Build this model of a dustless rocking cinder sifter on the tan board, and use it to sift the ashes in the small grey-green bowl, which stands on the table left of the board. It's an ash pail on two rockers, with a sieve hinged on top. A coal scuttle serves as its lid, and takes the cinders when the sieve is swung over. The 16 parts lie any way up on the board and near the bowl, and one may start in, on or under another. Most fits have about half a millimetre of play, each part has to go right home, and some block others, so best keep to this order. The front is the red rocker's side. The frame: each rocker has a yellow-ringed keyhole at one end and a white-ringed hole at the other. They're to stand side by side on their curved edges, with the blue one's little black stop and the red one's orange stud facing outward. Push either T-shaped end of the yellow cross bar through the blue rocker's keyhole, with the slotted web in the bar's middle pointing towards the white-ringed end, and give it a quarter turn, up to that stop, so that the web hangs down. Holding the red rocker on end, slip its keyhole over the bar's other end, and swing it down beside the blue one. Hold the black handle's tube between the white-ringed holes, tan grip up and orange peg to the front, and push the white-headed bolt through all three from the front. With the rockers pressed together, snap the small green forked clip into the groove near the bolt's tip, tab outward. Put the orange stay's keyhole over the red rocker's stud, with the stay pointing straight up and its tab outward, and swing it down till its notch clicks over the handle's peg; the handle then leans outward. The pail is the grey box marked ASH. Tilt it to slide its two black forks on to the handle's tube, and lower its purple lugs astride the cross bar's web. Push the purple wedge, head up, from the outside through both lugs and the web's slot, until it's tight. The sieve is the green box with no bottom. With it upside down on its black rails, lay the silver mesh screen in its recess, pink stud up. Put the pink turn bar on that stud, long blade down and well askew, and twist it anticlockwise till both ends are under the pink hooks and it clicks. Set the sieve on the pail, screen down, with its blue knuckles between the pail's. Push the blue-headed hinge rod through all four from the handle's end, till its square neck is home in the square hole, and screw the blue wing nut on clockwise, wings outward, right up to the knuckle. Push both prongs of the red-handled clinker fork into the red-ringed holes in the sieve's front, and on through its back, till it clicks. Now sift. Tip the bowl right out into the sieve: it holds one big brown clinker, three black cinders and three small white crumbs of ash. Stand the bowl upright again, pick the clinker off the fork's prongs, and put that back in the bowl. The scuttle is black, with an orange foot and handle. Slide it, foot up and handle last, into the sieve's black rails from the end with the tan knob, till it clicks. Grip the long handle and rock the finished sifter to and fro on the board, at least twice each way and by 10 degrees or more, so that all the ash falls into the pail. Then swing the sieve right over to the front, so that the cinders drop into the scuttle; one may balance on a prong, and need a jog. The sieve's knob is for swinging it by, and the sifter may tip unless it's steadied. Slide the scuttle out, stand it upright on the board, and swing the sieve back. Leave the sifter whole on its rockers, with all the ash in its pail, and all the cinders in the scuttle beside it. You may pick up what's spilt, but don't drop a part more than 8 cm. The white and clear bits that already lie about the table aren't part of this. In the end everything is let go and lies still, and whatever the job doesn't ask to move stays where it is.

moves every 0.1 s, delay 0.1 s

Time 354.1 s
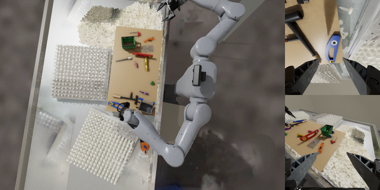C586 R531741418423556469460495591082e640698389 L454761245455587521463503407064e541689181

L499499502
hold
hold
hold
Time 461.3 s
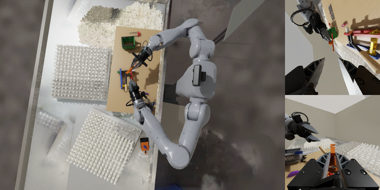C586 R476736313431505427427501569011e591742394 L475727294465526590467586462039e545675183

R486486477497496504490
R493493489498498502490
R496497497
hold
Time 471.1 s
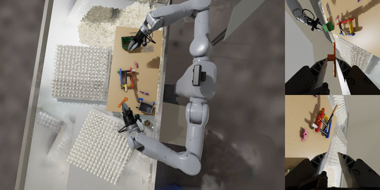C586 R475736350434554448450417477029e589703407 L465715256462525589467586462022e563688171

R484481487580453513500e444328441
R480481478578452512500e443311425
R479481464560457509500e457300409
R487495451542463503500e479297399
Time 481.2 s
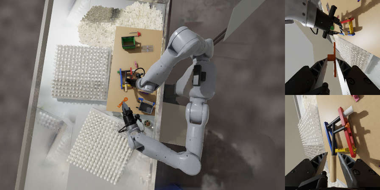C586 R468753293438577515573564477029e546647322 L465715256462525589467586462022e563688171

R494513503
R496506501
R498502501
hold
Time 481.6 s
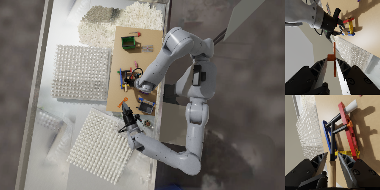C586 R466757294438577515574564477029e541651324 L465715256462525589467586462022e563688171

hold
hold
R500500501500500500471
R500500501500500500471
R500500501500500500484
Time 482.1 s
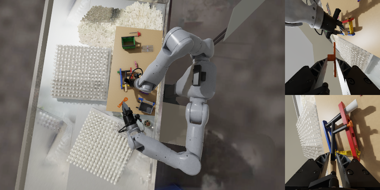C586 R466757294438577515574564477014e541651324 L465715256462525589467586462022e563688171

R500500501500500500490
R500500501500500500490
R500500501500500500490
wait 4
R500493504492501499490
R500486508483501499490
R498477516473501498490
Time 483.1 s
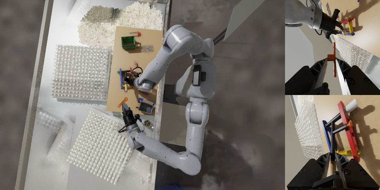C586 R466755295439578509574561473012e542650330 L465715256462525589467586462022e563688171

R498473521466501497490
R496472529462502497490
R496474533461502497490
R496480537461503496490
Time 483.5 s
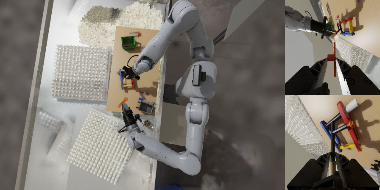C586 R465746302442576471577539450012e549649359 L465715256462525589467586462022e563688171

R496484539462503496490
R495491542461503496490
R494496544461503496490
R493503542464503496490
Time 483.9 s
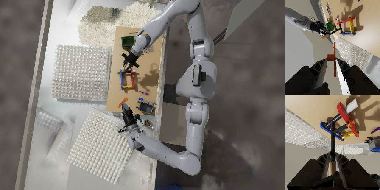C586 R465739315446553434578503438012e558663386 L465715256462525589467586462022e563688171

R493507540467503497490
R494509531475503497490
R495510524483502498490
R497505512491501499490
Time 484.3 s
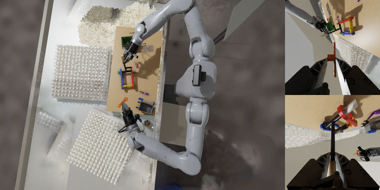C586 R463741327447524419577474442012e560679397 L465715256462525589467586462022e563688171

R497504506
R498499501
R498499501
R498499501
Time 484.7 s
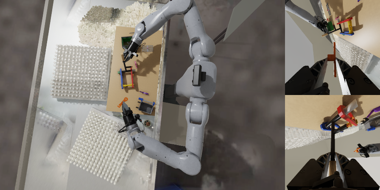C586 R463742329446521418576470443012e560682397 L465715256462525589467586462022e563688171

R498499501
R498499501
R498499501
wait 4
L502489505497500501490
L504478510494500503490
L509462525487502510490
L513456535480504515490
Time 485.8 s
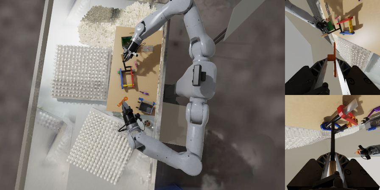C586 R463742330446520418576471442012e560683397 L465710258461530587465582456022e563685172

L519463549475509521490
L521478556473513525490
L523506559476518525490
L523525558480522524490
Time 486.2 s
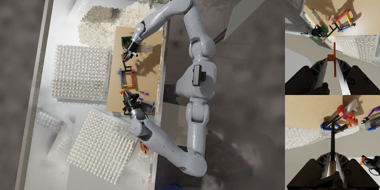C586 R463742330446520418576471442012e560683397 L472699277459546579437549440022e560671177

L522546550486523519490
L521553545490523515490e467496520
L518561537494522511490
L517562535496521509490
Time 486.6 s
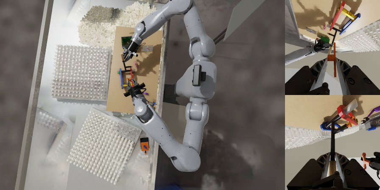C586 R463742330446520418576471442012e559683397 L479715296470550582410515458022e549665186

L514565529497519507490
L513566527498518506490
L510562520499515503490
L509557515500512501490
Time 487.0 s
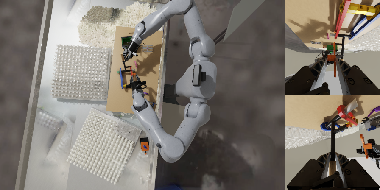C586 R463742330446520418576471442012e559683397 L484738308487549586401502484022e534669196

L505542510500507501490
L505532506499505500490
L502515503
L501506501
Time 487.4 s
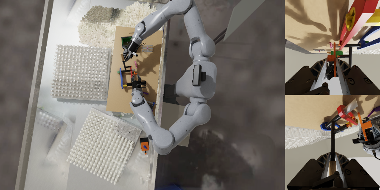C586 R463742330446520418576471442012e559683397 L486753312495549587400500494022e525675203

hold
hold
L495502502498498499490
L490502505495496498490
L492500504496497500490
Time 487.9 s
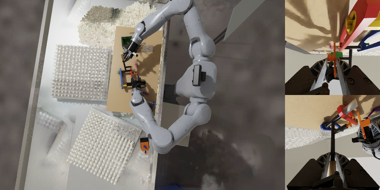C586 R463742330446520418576471442012e559683397 L485755313494551586400502492022e524675204

L497498503
hold
hold
hold
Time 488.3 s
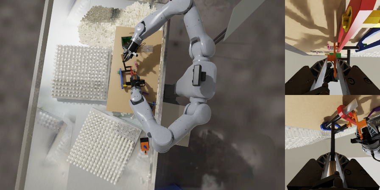C586 R463742330446520418576471442012e559683397 L483755313493553584400501490022e524674206

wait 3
L499499499501500501490
L497500499502501503490
L496501498503500504490
L495503496503500503490
L497503497
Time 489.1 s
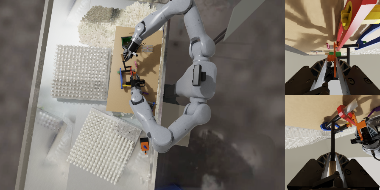C586 R463742330446520418576471442012e559683397 L483754314491550586400497492022e523675205

L498502497
L498501498
L498501498
L498501498
L498501498
L498501498
L498501498
L498501499
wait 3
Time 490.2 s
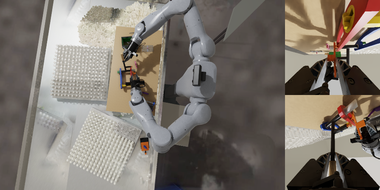C586 R463742330446520418576471442012e559683397 L482755313491549587400497492022e523676205

hold
L499500501
L499501500
hold
L500501499
L500500498
L500499498
L500498498
L501498499
L501497500
L501497501
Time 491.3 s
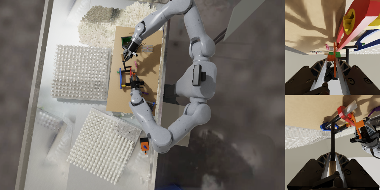C586 R463742330446520418576471442012e559683397 L482755312491549587400497492022e524676205

L501497502
L501497503
L501498504
L501499504
L501500503
L501499501
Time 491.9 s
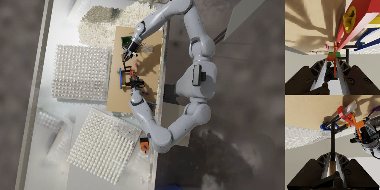C586 R463742330446520418576471442012e559683397 L482755313491550586400497492022e523676205

L501499500
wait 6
L501499502
L501500503
L501501503
L501502503
L501503501
L501503499
L501501498
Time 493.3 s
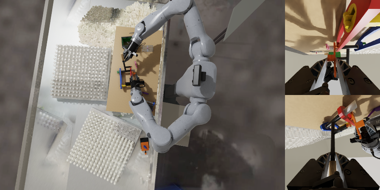C586 R463742330446520418576471442012e559683397 L482755313491549587400496492022e523676205

L501500497
L501499498
L501498499
L501497501
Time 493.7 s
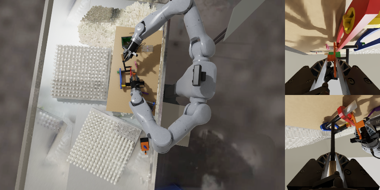C586 R463742330446520418576471442012e559683397 L482755312491549587400496492022e524676204

L501498502
L501499503
L501500505
L501501505
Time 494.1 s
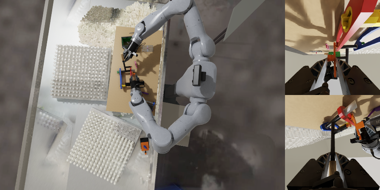C586 R463742330446520418576471442012e559683397 L482754312491549586400496491022e524676204

L501502504
L501502502
L501501499
hold
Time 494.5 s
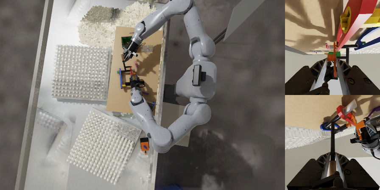C586 R463742330446520418576471442012e559683397 L482754313491549587400496492022e523676205

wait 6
L500501502
L500501504
L500502504
L499503502
L499502499
L499501498
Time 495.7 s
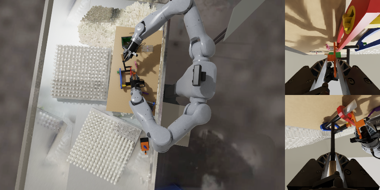C586 R463742330446520418576471442012e559683397 L482755313491549587400497492022e523676205

L500500497
L500498496
L500496498
L500494500
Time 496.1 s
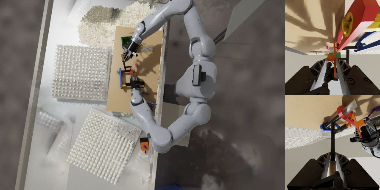C586 R463742330446520418576471442012e559683397 L482756312491549586400497492022e523676205

L500495502
L499495503
L499497505
L499498506
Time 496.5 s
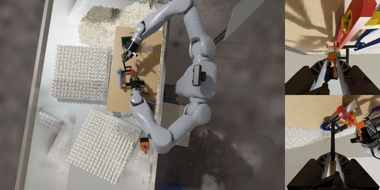C586 R463742330446520418576471442012e559683397 L482754312491549586400497492022e524676204

L499500505
L499503504
L499502501
L500500498
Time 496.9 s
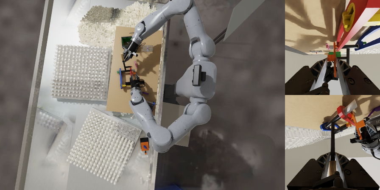C586 R463742330446520418576471442012e559683397 L482755313491550586400497492022e523676205

L500499498
hold
hold
hold
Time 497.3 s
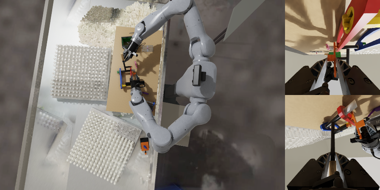C586 R463742330446520418576471442012e559683397 L482755313491549586400497492022e523676205

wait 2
L502499500
L504499500500500499490
L501499499500501496490
L497499498499502494490
L494500499499501496490
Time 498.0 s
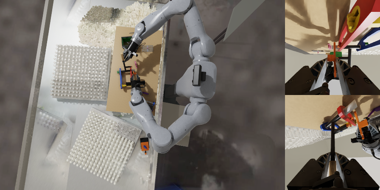C586 R463742330446520418576471442012e559683397 L483754313495550587400500493022e524676205

L497501501
hold
hold
hold
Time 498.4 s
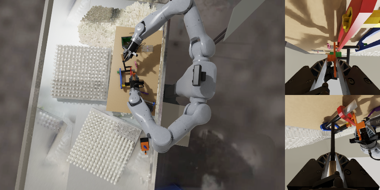C586 R463742330446520418576471442012e559683397 L482754313496550586400503494022e523676205

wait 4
L499500501
L498500501
L497500500
L497500500
L497500500
L498500500
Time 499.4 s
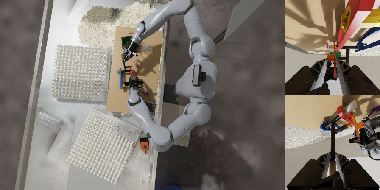C586 R463742330446520418576471442012e559683397 L481754313497550586400503494022e523676206

hold
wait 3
L499500498503499501490
L498500497506500501490
L499500496506500500490
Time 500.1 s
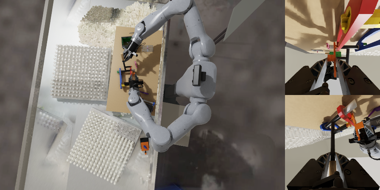C586 R462742330446520418576471442012e559683397 L481754313496548588400502494022e523677206

L499500497504499500490
L499500499499499500490
L499501500495500500490
L498500501493500500490
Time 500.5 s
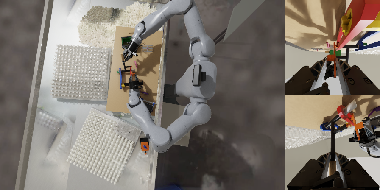C586 R462742330446520418576471442012e559683397 L481754312496546589400503494022e523678205

L498500501493500500490
L498500500498500501490
L498500498504500501490
L498500497504499500490
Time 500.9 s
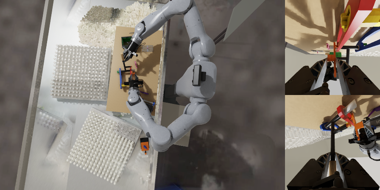C586 R462742330446520418576471442012e559683397 L481754313497551586400503495022e522676207

L498500497
L498500498
L499500498
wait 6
L499500500498500500490
